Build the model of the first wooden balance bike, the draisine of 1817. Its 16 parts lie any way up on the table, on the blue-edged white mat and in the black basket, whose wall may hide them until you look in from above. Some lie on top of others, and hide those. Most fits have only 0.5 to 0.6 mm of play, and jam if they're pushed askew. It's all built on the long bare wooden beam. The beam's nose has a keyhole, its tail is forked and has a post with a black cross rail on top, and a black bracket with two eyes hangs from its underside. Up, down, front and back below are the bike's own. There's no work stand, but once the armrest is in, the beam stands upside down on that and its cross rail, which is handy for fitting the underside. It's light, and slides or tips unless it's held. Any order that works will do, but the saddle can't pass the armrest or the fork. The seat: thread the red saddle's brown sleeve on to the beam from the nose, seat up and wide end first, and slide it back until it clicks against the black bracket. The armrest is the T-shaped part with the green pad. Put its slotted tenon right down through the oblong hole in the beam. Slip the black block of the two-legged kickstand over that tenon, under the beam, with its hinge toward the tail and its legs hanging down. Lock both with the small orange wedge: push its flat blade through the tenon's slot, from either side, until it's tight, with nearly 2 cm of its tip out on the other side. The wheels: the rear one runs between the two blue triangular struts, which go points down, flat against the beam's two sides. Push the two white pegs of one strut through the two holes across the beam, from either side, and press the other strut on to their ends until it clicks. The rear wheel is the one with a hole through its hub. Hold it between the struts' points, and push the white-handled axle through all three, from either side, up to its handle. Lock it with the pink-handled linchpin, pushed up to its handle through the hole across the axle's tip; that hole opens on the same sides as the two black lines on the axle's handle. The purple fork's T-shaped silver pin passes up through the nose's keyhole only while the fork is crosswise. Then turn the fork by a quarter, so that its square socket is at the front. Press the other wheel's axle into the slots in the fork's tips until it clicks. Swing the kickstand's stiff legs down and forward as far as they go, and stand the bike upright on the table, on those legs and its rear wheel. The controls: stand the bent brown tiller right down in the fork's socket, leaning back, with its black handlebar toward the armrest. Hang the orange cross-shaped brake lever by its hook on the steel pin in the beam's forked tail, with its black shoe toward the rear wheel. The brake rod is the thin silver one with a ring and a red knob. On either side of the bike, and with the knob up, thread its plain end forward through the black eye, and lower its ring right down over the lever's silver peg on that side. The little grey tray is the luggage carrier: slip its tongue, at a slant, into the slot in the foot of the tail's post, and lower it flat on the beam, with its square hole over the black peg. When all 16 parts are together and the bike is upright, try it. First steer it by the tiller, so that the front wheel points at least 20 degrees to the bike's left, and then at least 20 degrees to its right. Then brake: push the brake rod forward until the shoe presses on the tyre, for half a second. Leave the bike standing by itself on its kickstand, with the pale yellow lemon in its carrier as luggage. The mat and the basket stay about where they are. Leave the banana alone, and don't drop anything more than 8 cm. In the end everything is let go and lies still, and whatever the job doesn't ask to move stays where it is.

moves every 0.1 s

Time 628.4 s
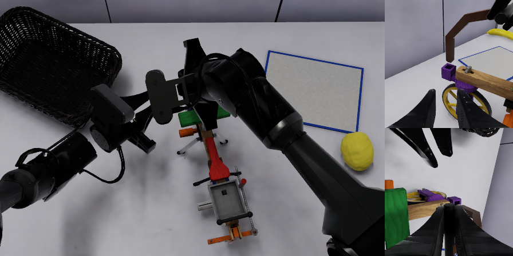C566 R495680353468584543479450584009 L481696354566521572574503432019

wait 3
R499501500
R497503500501501500493
R497506500
R498508500
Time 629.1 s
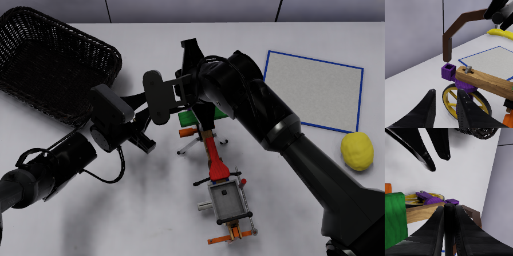C566 R493680353467584544480448583009 L481696354566521572574503432019

R501508500
R502506500
R502505500
R502504500
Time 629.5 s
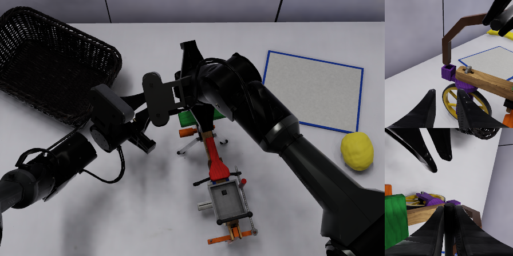C566 R493681353468584544480448583009 L481696354566521572574503432019

R502504500
R502503500
R502503500
R501502500
hold
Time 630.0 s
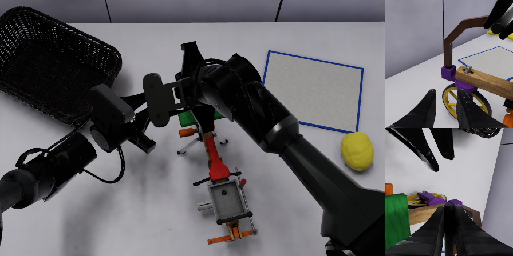C566 R494682353468584544480449583009 L481696354566521572574503432019

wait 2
R500501500
R501502500
R501503500
R500503500
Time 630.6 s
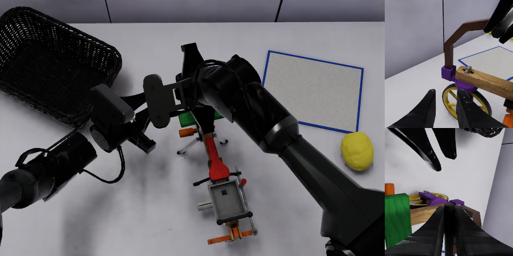C566 R494683353468584544480449584009 L481696354566521572574503432019

R500502500
R499502500
R500502500
R500502500
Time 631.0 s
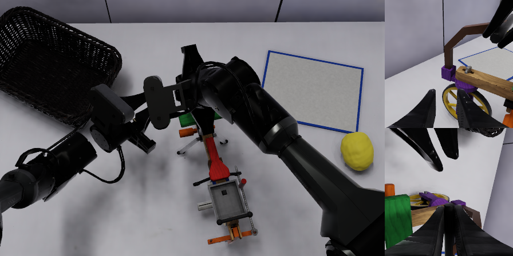C566 R494684353468584544479449584009 L481696354566521572574503432019

R500503500
R500503500
hold
hold
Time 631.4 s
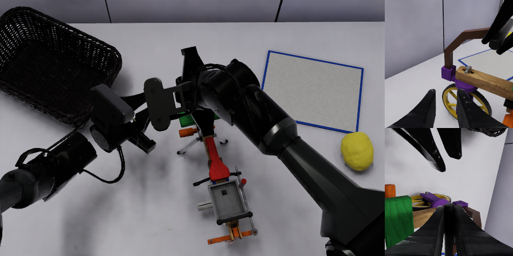C566 R494685353468584544479449584009 L481696354566521572574503432019

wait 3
R500500500
R500502500
R500504500
R499505500
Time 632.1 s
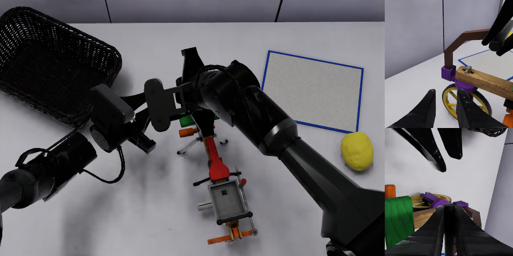C566 R494686353468584544480449583009 L481696354566521572574503432019

R499504500
R500504500
R500504501
R500504501
